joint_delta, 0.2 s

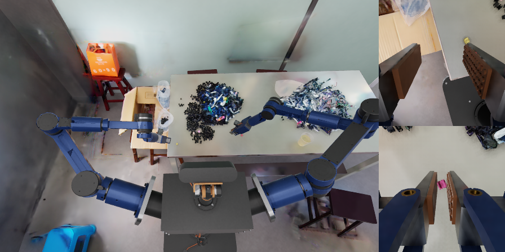R joints -8 26 -107 95 46 -1, 428 -217 73, 22 34 -92, 83 -56 -1, 10. L joints -13 35 -126 101 -70 102, 349 203 142, 41 -11 -91, -26 -97 0, 44. Camera -177 42 1191, 50 1 -86, -1 -100 -2

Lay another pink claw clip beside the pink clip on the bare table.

R449402448510467446490 L500500500500500500501
